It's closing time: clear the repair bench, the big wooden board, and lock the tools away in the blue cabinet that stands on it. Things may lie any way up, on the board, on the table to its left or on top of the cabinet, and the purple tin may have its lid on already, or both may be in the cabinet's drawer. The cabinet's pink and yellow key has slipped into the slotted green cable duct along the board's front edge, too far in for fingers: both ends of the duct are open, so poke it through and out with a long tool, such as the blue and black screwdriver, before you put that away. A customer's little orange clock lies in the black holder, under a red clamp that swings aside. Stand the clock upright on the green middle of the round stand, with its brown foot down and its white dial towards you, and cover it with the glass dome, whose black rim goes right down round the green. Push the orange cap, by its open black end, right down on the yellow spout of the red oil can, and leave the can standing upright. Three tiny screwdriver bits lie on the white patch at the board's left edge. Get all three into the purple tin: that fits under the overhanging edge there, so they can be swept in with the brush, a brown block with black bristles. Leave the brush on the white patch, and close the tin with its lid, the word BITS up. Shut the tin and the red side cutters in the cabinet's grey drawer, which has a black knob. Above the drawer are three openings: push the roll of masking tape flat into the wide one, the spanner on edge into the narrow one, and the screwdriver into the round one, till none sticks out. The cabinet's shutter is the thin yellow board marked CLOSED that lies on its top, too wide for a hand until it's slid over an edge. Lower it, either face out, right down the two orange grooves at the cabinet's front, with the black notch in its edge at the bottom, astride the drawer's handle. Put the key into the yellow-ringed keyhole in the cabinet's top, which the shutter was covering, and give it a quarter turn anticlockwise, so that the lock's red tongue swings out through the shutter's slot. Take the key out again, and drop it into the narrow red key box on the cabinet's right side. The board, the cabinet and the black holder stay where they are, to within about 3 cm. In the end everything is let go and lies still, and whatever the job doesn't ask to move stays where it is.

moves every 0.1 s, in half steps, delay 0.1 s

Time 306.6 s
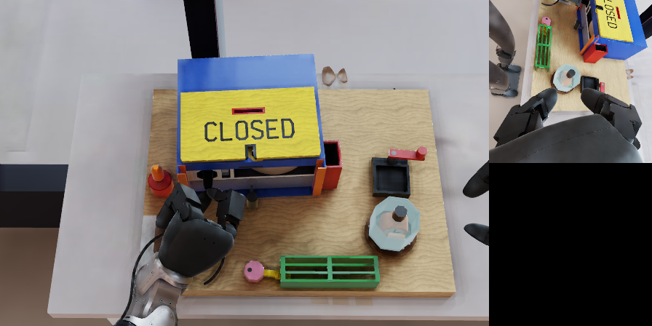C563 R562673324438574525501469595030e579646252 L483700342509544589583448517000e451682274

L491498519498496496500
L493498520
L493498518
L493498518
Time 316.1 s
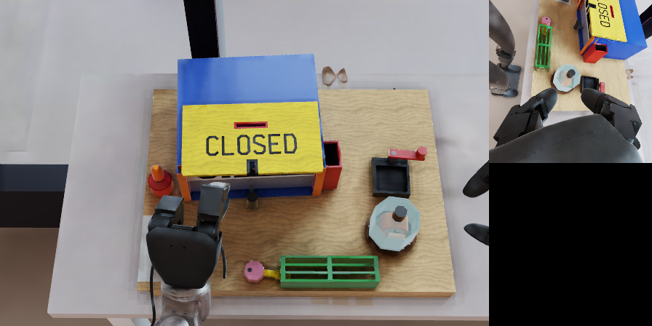C563 R563673324438574525501469595030e579646252 L489685336550522584512402518022e456687265

L500524532
L502516528
L502512526
L501510522
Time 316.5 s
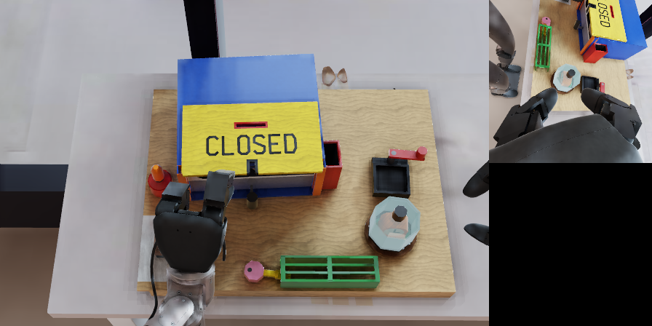C563 R563673324438574525501469595030e579646252 L489688340550522584512403519022e458686270

L501508514
L503506512
L503504512
L505502516
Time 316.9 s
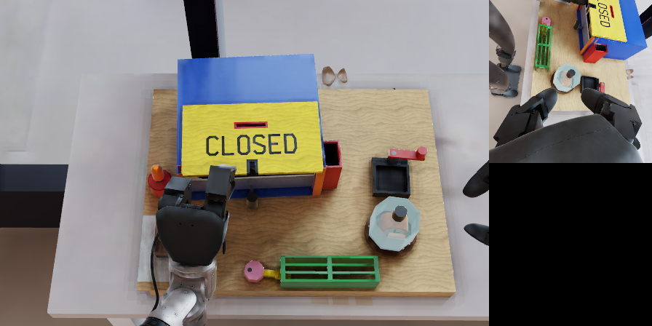C563 R563673324438574525501469595030e579646252 L490689343549523584512403519022e460685273

L507504516
L505504512
L500504506
L500500504
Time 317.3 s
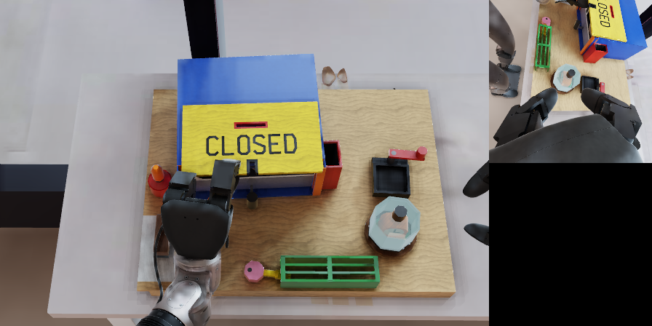C563 R563673324438574525501469595031e579646252 L491690345549523584512403519022e462684275

L500498504500500500476
L500498502500500500476
L500498502500500500486
hold
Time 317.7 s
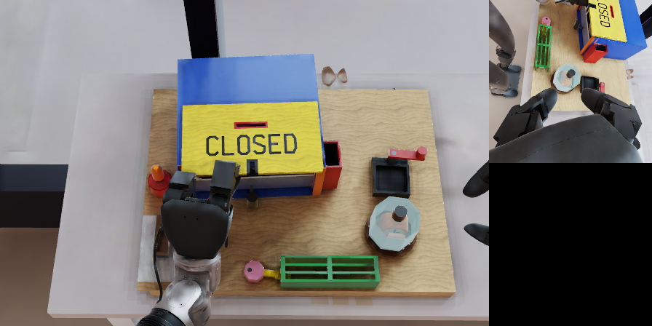C563 R563673324438574525501469595031e579646252 L491690345549523584512403520006e462684275

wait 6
L500480494
L499460488
L503438480497506490498
L509424477497514482498
